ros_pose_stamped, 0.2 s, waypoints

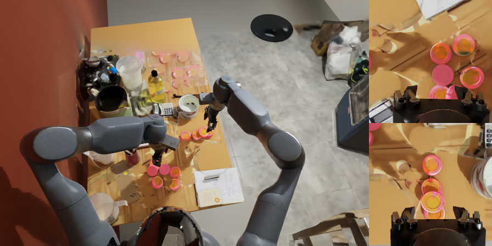R 607 -99 98, -4 16 -99, 98 21 -1, 71. L 416 99 91, 0 -3 -100, -95 31 -1, 71. Camera 16 -27 1146, 49 3 -87, 7 -100 1
right_pose: {position: {x: 0.6074, y: -0.0989, z: 0.0981}, orientation: {x: -0.628, y: -0.773, z: -0.051, w: 0.068}}
right_gripper: {position: 0.0713}
left_pose: {position: {x: 0.4155, y: 0.0989, z: 0.0907}, orientation: {x: 0.589, y: -0.808, z: 0.012, w: 0.010}}
left_gripper: {position: 0.0711}

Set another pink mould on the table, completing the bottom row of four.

right_pose: {position: {x: 0.6071, y: -0.0985, z: 0.0984}, orientation: {x: -0.629, y: -0.772, z: -0.053, w: 0.071}}
right_gripper: {position: 0.0720}
left_pose: {position: {x: 0.3973, y: 0.1069, z: 0.0909}, orientation: {x: 0.585, y: -0.811, z: -0.001, w: -0.003}}
left_gripper: {position: 0.0719}
